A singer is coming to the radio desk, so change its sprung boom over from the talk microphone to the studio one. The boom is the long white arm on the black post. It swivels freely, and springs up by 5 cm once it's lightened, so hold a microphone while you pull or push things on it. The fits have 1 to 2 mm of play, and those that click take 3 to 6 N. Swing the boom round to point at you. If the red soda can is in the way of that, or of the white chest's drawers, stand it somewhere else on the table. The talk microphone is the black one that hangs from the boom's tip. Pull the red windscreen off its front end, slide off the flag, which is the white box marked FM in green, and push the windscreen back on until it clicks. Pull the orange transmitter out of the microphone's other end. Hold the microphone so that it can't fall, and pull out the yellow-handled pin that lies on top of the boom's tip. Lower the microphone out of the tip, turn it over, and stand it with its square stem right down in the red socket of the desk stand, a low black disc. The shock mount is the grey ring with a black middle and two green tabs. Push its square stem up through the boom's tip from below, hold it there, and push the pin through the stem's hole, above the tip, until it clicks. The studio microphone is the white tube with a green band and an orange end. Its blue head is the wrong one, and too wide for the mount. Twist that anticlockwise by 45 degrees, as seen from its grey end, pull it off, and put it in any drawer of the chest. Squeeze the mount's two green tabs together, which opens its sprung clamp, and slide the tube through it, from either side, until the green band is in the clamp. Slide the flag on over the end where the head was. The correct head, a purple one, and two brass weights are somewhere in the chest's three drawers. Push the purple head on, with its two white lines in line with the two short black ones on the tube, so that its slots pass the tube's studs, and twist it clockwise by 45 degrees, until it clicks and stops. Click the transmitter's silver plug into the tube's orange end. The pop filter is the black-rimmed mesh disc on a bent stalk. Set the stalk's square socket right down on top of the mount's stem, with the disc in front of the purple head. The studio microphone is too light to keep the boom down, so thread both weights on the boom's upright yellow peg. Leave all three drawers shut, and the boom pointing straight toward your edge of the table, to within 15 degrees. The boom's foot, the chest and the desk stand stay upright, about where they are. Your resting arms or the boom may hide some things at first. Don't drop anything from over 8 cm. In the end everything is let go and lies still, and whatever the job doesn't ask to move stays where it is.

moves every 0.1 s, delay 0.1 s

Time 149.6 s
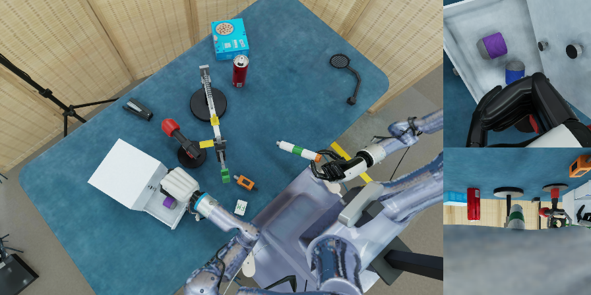C573 R574687297421536549447499415025e668639324 L464705279486595529436468571044e490638209

L518478481521511484505
L517477482520512485500
L516476484519514485505
L517477486517516484500
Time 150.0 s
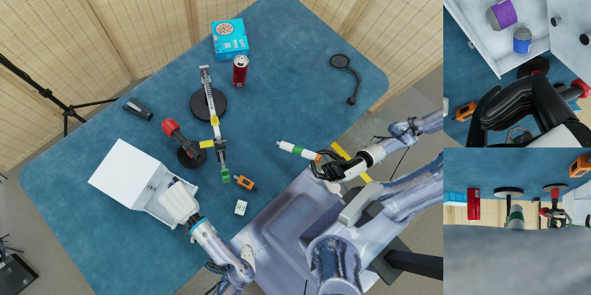C573 R574687297421536549447499415025e668639324 L473695274517578560439461569046e488627192

L517480488514517484500
L519482491512518484500
L518483495509519483505
L518482498506520482505
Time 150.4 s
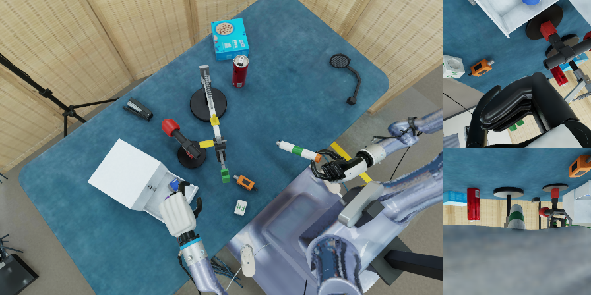C573 R574687297421536549447499415025e668639324 L482687270554554565446463576048e488618187

L515479502503520481500
L513477505501519480500
L509477509498518479500
L507477511496517478500
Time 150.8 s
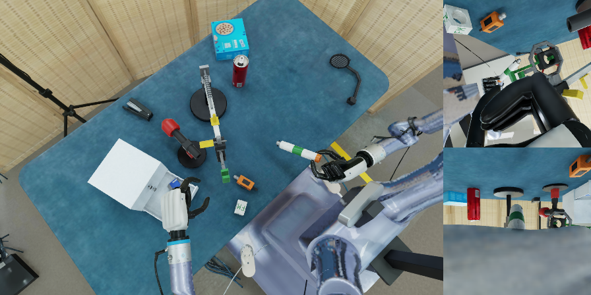C573 R574687297421536549447499415025e668639324 L488677272584526547457479588048e485612194

L507482514494515478500
L509487515493514477500
L515498518493512476500
L519506519492511476500
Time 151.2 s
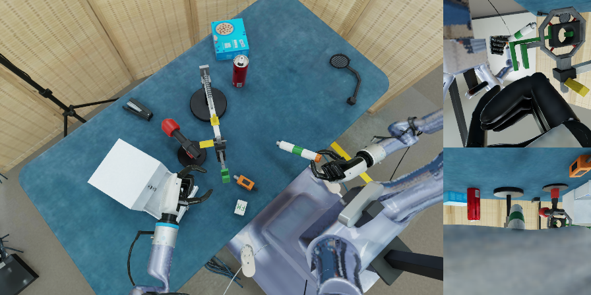C573 R574687297421536549447499415025e668639324 L492671278595494530470502596048e484612205

L518508515493508482500
L513507511496506489500
L506503505498503495500
L503501502
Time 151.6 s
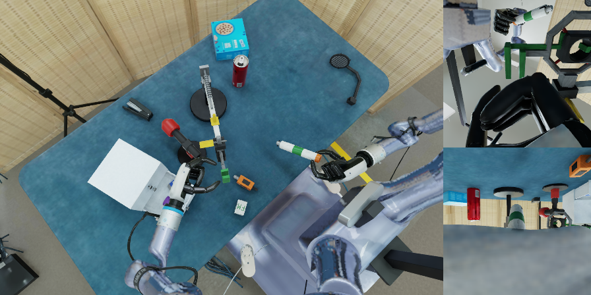C573 R574687297421536549447499415025e668639324 L497674283595477523480514597048e484619212

hold
hold
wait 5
L503505500501500499500
L507509501502500499500
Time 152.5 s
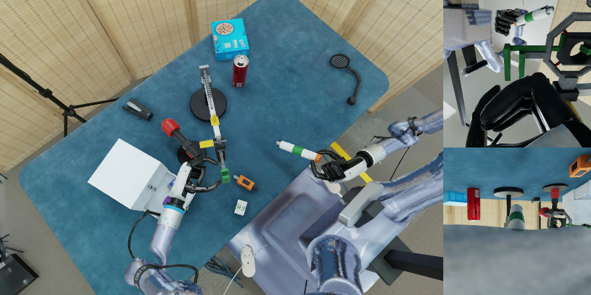C573 R574687297421536549447499415025e668639324 L497674283595478522480514597048e485620213

L512514500
L513515501502499499500
L511512501
L508508500
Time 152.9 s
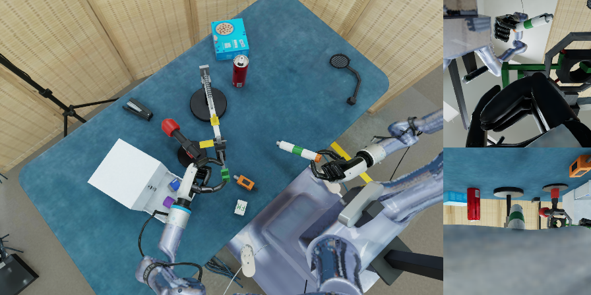C573 R574687297421536549447499415025e668639324 L502680283595477522480512597048e485624213

L503503500500500500460
L501502500500500500460
L501501500500500500473
L500501500500500500486
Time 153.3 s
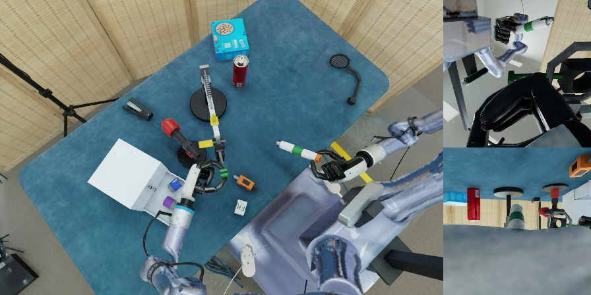C573 R574687297421536549447499415025e668639324 L503681283595477522480511597020e485625213

L500501500500500500486
L500501500500500500486
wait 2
L508501502500497500490
L515501504500494500490
L521499506500492498490
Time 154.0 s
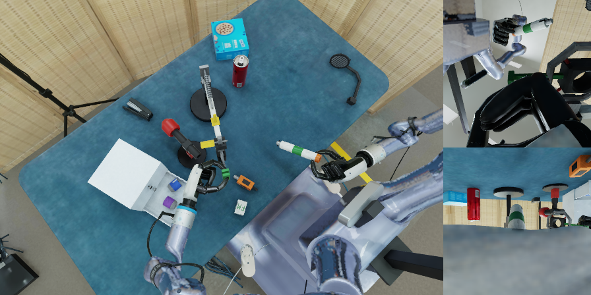C573 R574687297421536549447499415025e668639324 L506681284594478525477511597020e485624212

L524498507499491498490
L526498509499490498490
L526498510500490498490
L525498511500490498490
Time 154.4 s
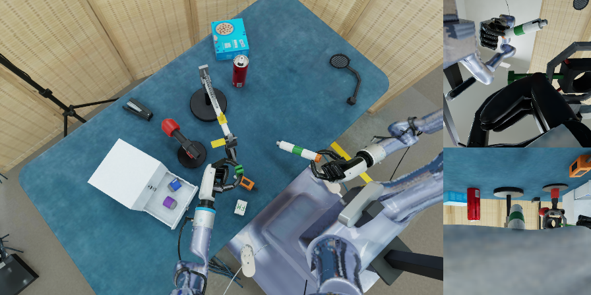C573 R574687297421536549447499415025e668639324 L517681287590478537464510593020e485622208

L525498511500490498490
L525498513500489497490
L524498513500489497490
L524498514500490497490
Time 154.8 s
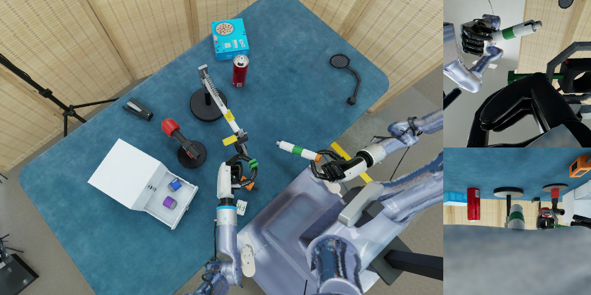C573 R574687297421536549447499415025e668639324 L528681292584478550451510587020e486628206

L523498515500490497490
L519498514500491497490
L515498512501492498490
L507498506501495498490
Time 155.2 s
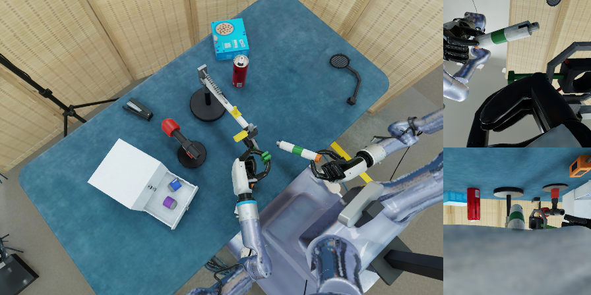C573 R574687297421536549447499415025e668639324 L536681297577478559441511580020e489637206

L501498502
hold
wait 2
R499500503495501500490
R498500506489501500490
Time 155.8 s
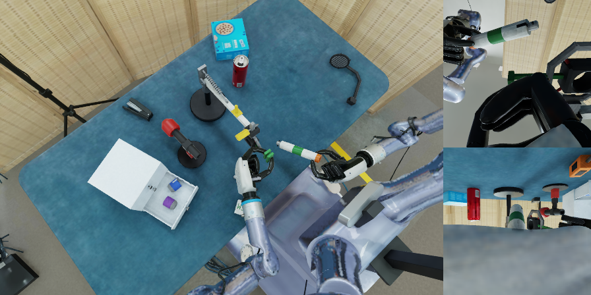C573 R574687298421538549446497416025e667640324 L537681298576476560440511580020e491640206

R496499511480502501490
R495499515473502501490
R495498517470502501490
R496497518470502501490
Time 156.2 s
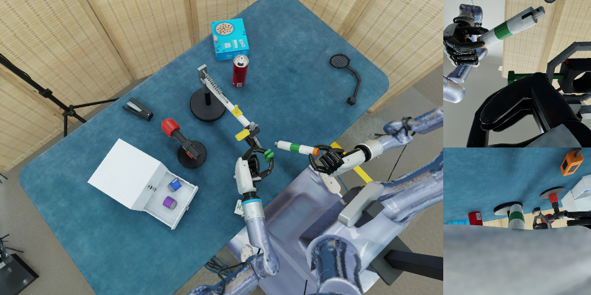C573 R572687304423554534444467424025e664644324 L537681298576476560440511579020e491640206

R497497519470503502490
R497498520471503501490
R496498519471503501490
R496498519471503501490
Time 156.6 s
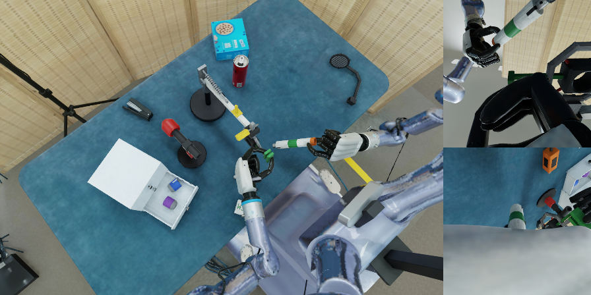C573 R571686312423563510442438448025e661647324 L537681298576476560440511579020e491640206

R495499518470503501490
R493500518471503501490
R493500518471503501490
R494499518471503500490
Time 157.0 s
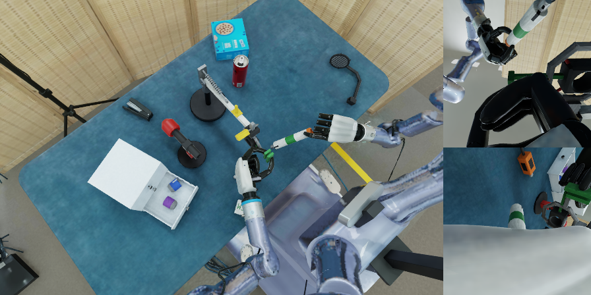C573 R569687319423562483441421483025e659649323 L537681298576476560440511579020e491640206

R496499520471503500490
R498500522471503500490
R499501524471504500490
R499501523471503500490
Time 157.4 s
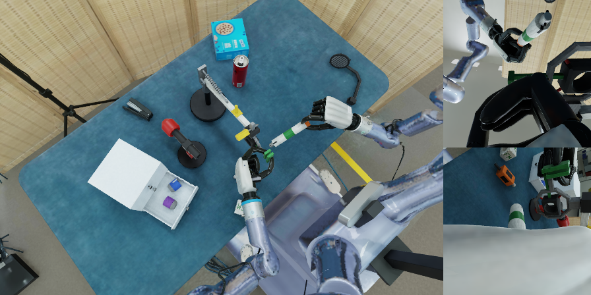C573 R568686327422548461441422521025e659648325 L537681298576476560440511579020e491640206

R497501522471503499490
R495501520471503499490
R491501516471503499490
R486502512470502499490
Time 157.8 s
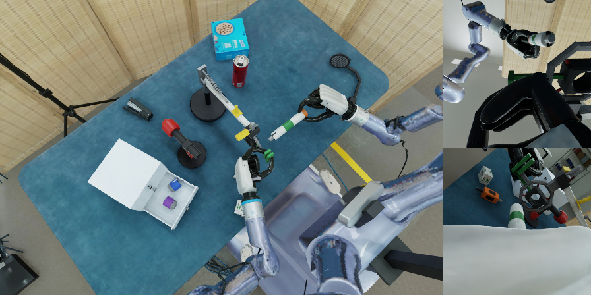C573 R566686335420527447443439555025e660644327 L537681298576476560440511579020e491640206

R481502506473502500490
R478502503476502499490
R482501498485501500490
R488501496494500500490
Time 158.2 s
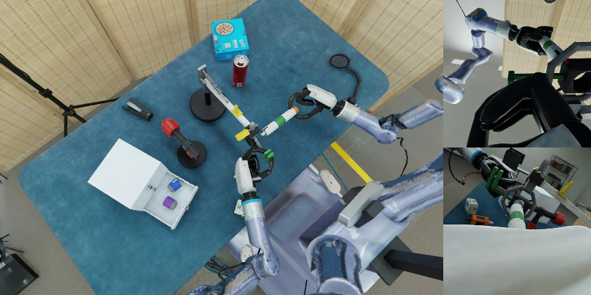C573 R558687337418509443444461573025e658642330 L537681298576476560440511579020e491640206

R494501496
R497500498
hold
hold
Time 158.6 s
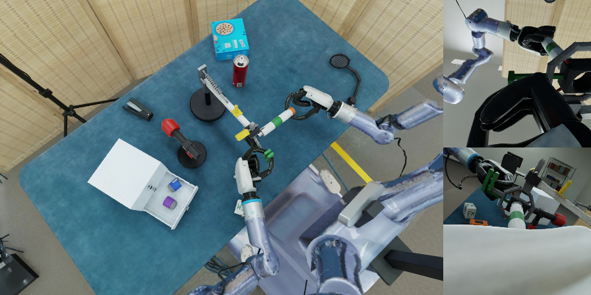C573 R557687336419507442444462574025e657642330 L537681298576476560440511579020e491640206

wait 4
R498499498
R496498497
R494498495
R493500495
R492500494
